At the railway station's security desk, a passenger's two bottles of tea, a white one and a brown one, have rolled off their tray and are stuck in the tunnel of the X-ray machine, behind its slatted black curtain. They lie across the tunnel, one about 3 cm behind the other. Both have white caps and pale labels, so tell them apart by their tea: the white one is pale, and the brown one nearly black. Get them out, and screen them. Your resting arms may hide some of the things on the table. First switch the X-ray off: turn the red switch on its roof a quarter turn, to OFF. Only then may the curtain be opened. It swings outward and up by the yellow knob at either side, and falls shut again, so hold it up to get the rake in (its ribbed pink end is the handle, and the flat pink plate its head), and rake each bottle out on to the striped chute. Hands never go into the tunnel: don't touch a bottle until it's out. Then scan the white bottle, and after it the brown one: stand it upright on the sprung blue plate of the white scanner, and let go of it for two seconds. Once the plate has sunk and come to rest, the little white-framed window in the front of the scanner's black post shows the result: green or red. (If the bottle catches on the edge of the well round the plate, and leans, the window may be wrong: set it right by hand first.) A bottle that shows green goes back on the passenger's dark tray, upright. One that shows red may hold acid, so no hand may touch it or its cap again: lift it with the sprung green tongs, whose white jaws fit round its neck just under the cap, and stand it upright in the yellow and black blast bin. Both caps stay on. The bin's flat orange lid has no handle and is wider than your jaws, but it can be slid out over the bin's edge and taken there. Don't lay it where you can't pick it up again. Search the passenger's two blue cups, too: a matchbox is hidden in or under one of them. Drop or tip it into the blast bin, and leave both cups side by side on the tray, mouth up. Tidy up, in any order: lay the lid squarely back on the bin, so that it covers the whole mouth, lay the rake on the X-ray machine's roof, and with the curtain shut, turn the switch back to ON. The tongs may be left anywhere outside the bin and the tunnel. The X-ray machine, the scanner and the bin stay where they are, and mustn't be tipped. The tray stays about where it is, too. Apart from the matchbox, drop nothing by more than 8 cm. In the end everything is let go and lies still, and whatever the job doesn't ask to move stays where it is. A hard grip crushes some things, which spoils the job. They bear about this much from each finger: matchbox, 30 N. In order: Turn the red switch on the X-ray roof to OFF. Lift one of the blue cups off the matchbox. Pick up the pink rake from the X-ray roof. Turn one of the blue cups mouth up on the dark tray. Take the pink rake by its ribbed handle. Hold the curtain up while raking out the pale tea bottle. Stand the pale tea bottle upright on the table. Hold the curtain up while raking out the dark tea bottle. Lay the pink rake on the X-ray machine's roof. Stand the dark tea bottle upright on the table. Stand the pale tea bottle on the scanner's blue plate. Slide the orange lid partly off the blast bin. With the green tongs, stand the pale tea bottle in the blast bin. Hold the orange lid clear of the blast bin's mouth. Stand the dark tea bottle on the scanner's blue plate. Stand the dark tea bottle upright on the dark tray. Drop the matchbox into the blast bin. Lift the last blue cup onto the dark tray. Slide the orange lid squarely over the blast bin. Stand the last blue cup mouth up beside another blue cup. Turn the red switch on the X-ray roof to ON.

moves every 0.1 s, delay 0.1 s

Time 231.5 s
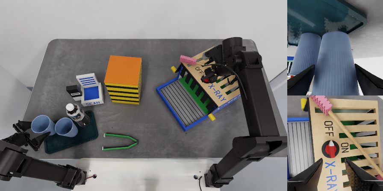C565 R575665350500593537587482546042 L387698305550559564419505559073

R500508503499500500500 L500508500
R500516506497499500500 L500515499
R500524509495499500500 L498519499500500499500
R500527511494499499500 L498518499
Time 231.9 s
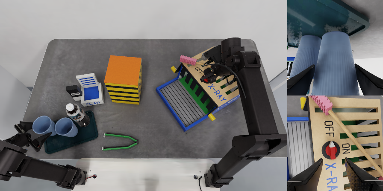C565 R575668351500594535587483546042 L387701305550558564419506559073

R500524509495499499500 L498515500
R500519508496499499500 L498512500
R500514506 L498508500
R500512506498498499500 L499505500
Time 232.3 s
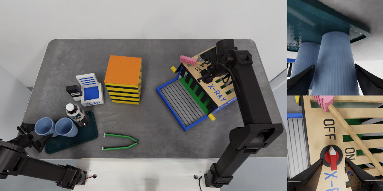C565 R575675353500596529587486547042 L387706304551558564419507558073

R500507504499498499466 L499504500500501501516
R501505502499499499466 L499504499499501501516
R501502501500499499478 L500504499499501501511
R501502501 L500504499
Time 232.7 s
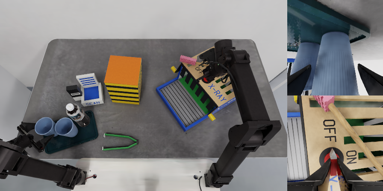C565 R575677354500596528587487548012 L387706305550558564419506558087

R501502501 L500504499
R501502502 L500502499
R501502501500499499504
R501502501500507502500 L497494496
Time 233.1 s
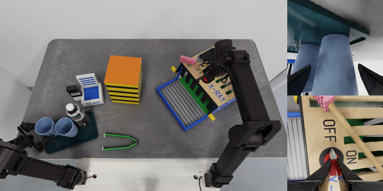C565 R575677354500596528587487548012 L387707304550558564419506558088

R500502501500514505500 L494487493
R500501501500524508500 L491477488
R500501501500531510500 L490470484
R500501501500527509500 L492473486
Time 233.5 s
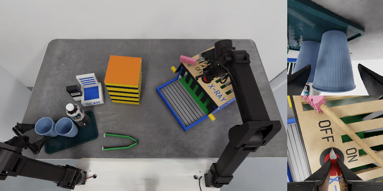C565 R574677354499596528595492532011 L384701302550559564419506558088

R500501501499528510500 L497471487499496501500
R500501501500530511500 L499466488497492502500
R500501501500527509500 L499469490497492501500
R500501501500530510500 L501469491496489500500
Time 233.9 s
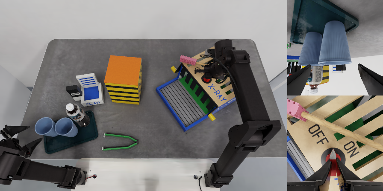C565 R573677355498596528600501503010 L381692297546560565417504555088

R500501501500534512500 L504466491495486501500
R500501501500527510500 L503472494496488502500
R500501501500529511500 L503480495497490500500
R500501501500535513500 L501483495497491500500
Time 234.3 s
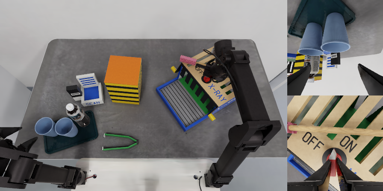C565 R572677356498596528593512466012 L382680295534565568409504542088

R500501501500541515500 L501486497498494500500
R500501501500542516500 L501493499499497500500
R499501501500535514490
R499501501500529511490
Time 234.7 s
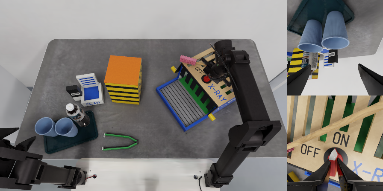C565 R572676358497596529567523430013 L382677294530566569407504536088

R499501501500517508490
R499501501500509505490
R499501501500504503523
R499500501500503503523
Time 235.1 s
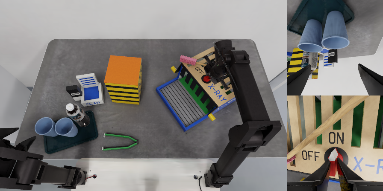C565 R572676358497595530552527419016 L382677294529566569407504536088

R499501501500502502518
hold
hold
hold
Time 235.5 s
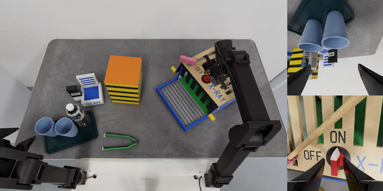C565 R571676359495595531550529418035 L382676294529566569407504536088

hold
R501493496501499499500
R501486494502498499500
R501474489506497498500
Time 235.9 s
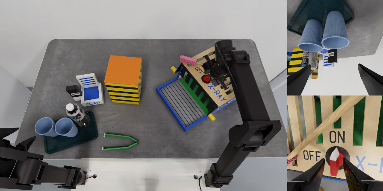C565 R571676358495595530550529418035 L382676294529566569407504536088

R501465486508495498500
R501471489507496498500
R501478483507496498516
R501479474509497498516
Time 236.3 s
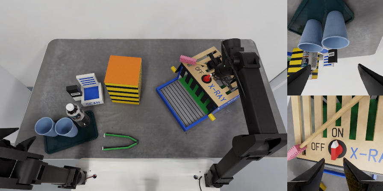C565 R571666354495592538553535423038 L382676294529566569407504536088

R501476474510498499509
R500477474512498499520
R500482471511499499520
R500482471511499499512
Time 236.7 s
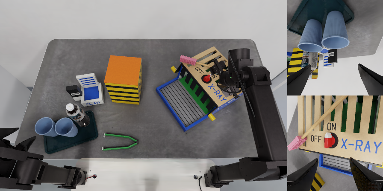C565 R572659342494588547554543428063 L382676294529566569407504536088

R501486483509499499500
R501489486507499499513
R500490486506499499513
R500488485507499499508
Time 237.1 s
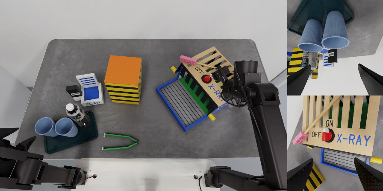C565 R572655334494583555554549432078 L382676294529566569407504536088

R500489488506499499500
R500492491505499499500
R500493493504499499507
R500493494504500499507
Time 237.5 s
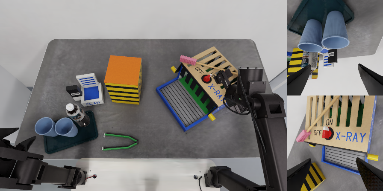C565 R572653330494580559554552434084 L382676294529566569407504536088

R500493494504500499500
R500493493504499499500
R501493494504499500500
R500494497504499500500
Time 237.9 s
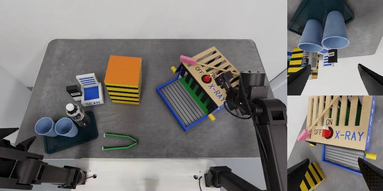C565 R572651327494579561554554436088 L382676294529566569407504536088

R499496499
R499496500
R499496500
R499496500
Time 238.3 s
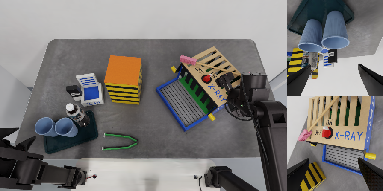C565 R573651326494578562554555436088 L382676294529566569407504536088

R499496500
R499497500
hold
hold
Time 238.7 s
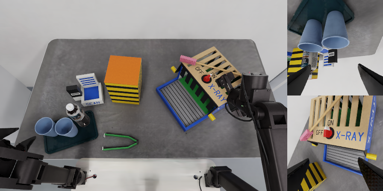C565 R572650326494577563555556437088 L382676294529566569407504536088

hold
hold
hold
hold
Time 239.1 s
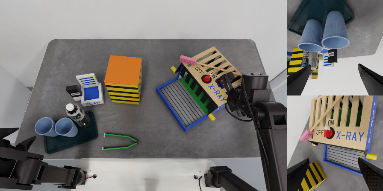C565 R572650326494577564555556438088 L382676294529566569407504536088

hold
hold
hold
hold
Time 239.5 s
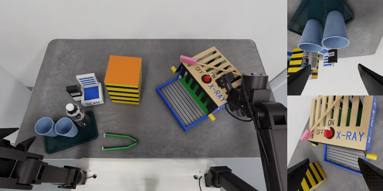C565 R572650326494577564555556438088 L382676294529566569407504536088

hold
hold
hold
hold
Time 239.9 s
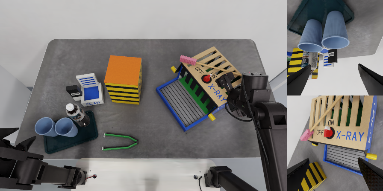C565 R572650326494577564555556438088 L382676294529566569407504536088

done
